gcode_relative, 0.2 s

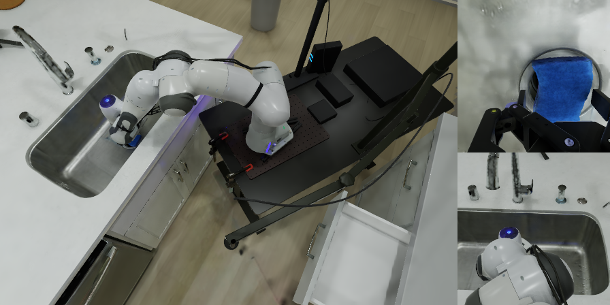R 546 -402 -6, 3 -7 -100, 80 60 -2, 88. Camera 414 448 1230, -21 -38 -90, -88 48 0

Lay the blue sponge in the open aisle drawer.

G91 G1 X-0.3 Y-0.3 Z-0.4 A0.0 B0.0 C0.0 S88.4
